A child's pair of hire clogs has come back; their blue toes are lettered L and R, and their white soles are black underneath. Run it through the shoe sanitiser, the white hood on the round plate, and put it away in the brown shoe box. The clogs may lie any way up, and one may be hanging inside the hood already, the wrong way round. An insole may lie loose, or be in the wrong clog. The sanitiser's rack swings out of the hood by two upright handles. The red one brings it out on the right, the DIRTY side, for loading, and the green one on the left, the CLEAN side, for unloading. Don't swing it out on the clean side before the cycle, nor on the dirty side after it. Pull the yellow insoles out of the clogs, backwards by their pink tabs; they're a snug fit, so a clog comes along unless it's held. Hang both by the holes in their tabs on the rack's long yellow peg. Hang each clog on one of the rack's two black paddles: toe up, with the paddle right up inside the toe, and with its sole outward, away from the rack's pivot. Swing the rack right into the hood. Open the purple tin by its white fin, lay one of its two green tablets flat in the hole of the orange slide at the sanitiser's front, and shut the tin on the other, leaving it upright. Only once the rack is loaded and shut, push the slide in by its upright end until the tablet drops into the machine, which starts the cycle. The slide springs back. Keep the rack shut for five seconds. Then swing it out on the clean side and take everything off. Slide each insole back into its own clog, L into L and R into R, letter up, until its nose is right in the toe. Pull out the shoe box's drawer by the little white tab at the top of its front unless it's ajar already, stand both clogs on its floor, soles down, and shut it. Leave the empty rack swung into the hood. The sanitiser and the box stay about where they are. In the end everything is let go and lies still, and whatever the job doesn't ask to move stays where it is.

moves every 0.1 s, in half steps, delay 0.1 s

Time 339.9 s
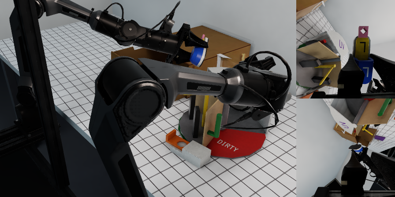C532 R550582416498532595414548482046 L540590461595530509532410469046

R507528500489486464500 L460514550522514527490
R507530500489482459500 L455516559526516532490
R507530500488480456500 L454516563527516533490
R508530499490480454500 L459510564530516533490
R508530499491480456500 L462504564531516531490
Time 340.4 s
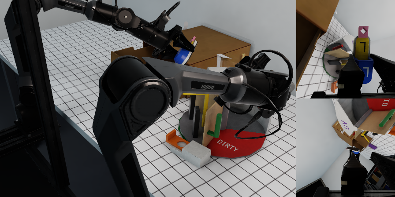C532 R550585416495537593432567470046 L531596472586552504547425453046

R508532499491480456500 L462504567530516533490
R508532499491478456500 L462506569530514533490
R508532499491478456500 L462512569531514536490
R508530499491478456500 L462522569529512537490
R508530499491478456495 L459526570528512539490
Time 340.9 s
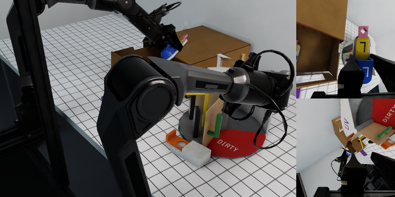C532 R550589416492542590460582458046 L522599485570571507557450435046

R510530497491476456495 L457526570528510539490
R512530497491476456500 L455528566525510539490
R511530498491476456500 L453530565525512539490
R510530497491476456500 L450534560523512540490
R510530497493474457500 L449536557521512541490
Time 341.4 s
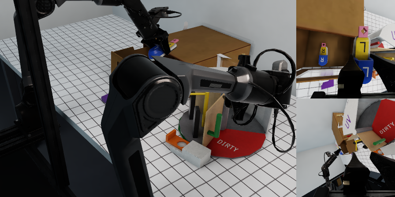C532 R549593416490548587494587451042 L512607498548587515561479423046

R512530497493474457494 L458528546519510535490
R512530497493474457494 L465522536514508528490
R511530496493474457500 L480508523509506514490
R511530496493474457500 L493500515506502505490
R511530496493472457500 L500494510
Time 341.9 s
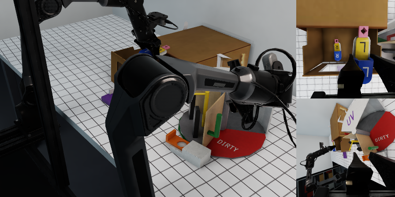C532 R549597416487553584527583451037 L504613505530593520558499418046

R512530497496472456500 L504494508
R514530495496472456495 L505494506
R514528495494472458495 L504494505
R514528495494472458500 L504494505
R514528495494472458500 L505494506
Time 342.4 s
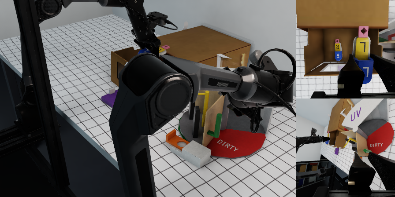C532 R549600415485558580558570460032 L504613505529593520558500418046

R514530495494470458500 L505494506
R514530495494470458500 L504494505
R515528494495470461500 L505494506
R516528495495470461500 L505494506
R516528495495468461500 L504494505
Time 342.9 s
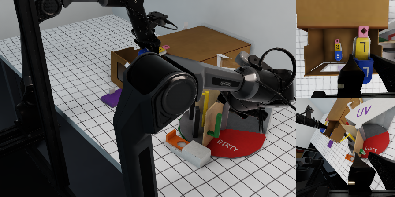C532 R549604414483563576582551475032 L504613505529593520558500418046

R514528495496468459500 L504494505
R514528495496468459500 L505494506
R514528495496468462500 L505494506
R515528494496468462500 L504494505
R515528494496466462500 L504494505
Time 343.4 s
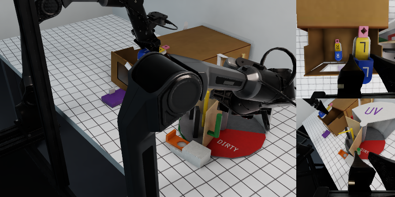C532 R550608414483568571596529496032 L504613505529593520558500418046

R515528494496466462500 L505494506
R515528494496466462500 L505494506
R513530500496472469500 L504494505
R512530504497480478500 L504494505
R512528507498488483500 L505494506
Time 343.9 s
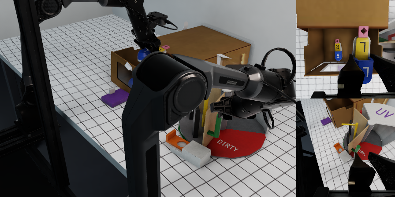C532 R550611413482572567598507519032 L504613505529593520558500418046

R511526508498494489500 L505494506
R508526509498498493500 L504494505
R507528508 L504494505
R507526508 L505494506
R506522505 L505494506
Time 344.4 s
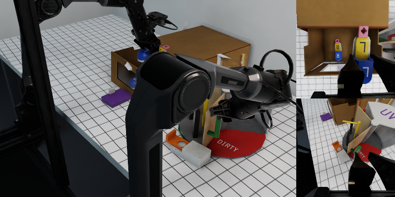C532 R550614415482573566597501525032 L504613505529593520558500418046

R506518502 L504494505
R506516499 L504494505
R507516498 L505494506
R507514498 L505494506
R507514498 L504494505
R507514498 L504494505
R506514499 L505494506
R507514498 L505494506
R507514498 L504494505
R507514498 L504494505
R507514498 L505494506
R506514499 L505494506
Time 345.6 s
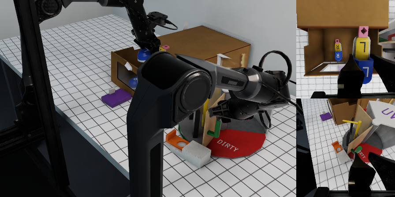C532 R550615416482573566597501525032 L504613505529593520558500418046

R506512499 L504494505
R503508500 L504494505
R503506500 L505494506
R503504500 L505494506
R503504500 L504494505
R503504500 L504494505
R503504500 L505494506
R503504500 L505494506
L504494505
L504494505
L504494505
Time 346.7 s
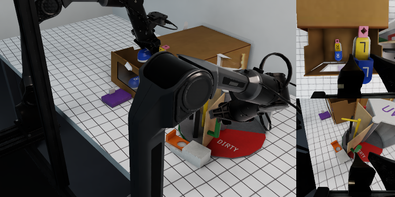C532 R551616416483574566597501524032 L504613505529593520558500418046

L505494506
R499504504 L507504508500500500506
R497508508 L508514509
R494516518 L510532510496500505500
R492522524 L510546510495498506500
R491524526 L508556509494498508500
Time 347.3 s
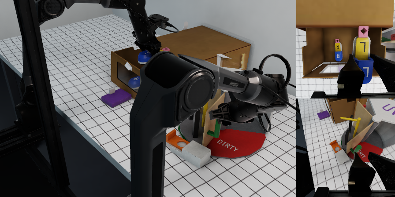C532 R551618417484574565597501523032 L504616506526594519557501418046

R492522524 L510558507494500508500
R493522522 L508560506492500507500
R493522522 L506562505492500507500
R494518518 L506562502492498507500
R495512514 L506562502494498505500
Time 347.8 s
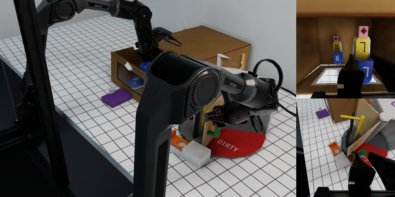C532 R549623422483574565597501524032 L505628507519597515557502418046

R497506508 L506562502494498505500
R499502504 L506564502494498505500
R498500503500500500495 L506558502495498504500
R498500503500500500495 L504554501495498504500
R499500502500500500492 L504544501
